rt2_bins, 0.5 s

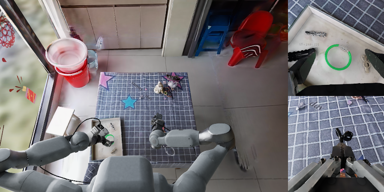R 518 -178 71, 70 -13 -70, -18 -98 0, 3. L 369 168 82, 32 -36 -88, -74 -67 0, 92. Camera 4 -39 1291, 50 -3 -87, -1 -100 2

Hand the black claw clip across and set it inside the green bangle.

0 101 162 132 129 129 198 255 132 104 147 131 130 89 68
